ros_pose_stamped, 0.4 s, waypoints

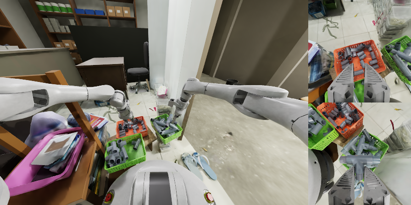R 608 -146 193, 11 18 -98, 90 -43 2, 35. L 610 237 189, 38 1 -93, 3 -100 0, 42. Base. Camera 40 23 758, 84 0 -55, 0 -100 0
right_pose: {position: {x: 0.6082, y: -0.1461, z: 0.1935}, orientation: {x: -0.840, y: -0.533, z: -0.093, w: 0.047}}
right_gripper: {position: 0.0348}
left_pose: {position: {x: 0.6103, y: 0.2373, z: 0.1886}, orientation: {x: -0.981, y: -0.016, z: -0.191, w: 0.003}}
left_gripper: {position: 0.0420}
base: {forward: 0.0000, left: 0.0000, turn_left: 0.000}

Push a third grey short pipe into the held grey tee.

right_pose: {position: {x: 0.6407, y: -0.1309, z: 0.2018}, orientation: {x: -0.785, y: -0.616, z: -0.065, w: -0.018}}
right_gripper: {position: 0.0000}
left_pose: {position: {x: 0.6103, y: 0.2375, z: 0.1886}, orientation: {x: -0.981, y: -0.016, z: -0.191, w: 0.003}}
left_gripper: {position: 0.0428}
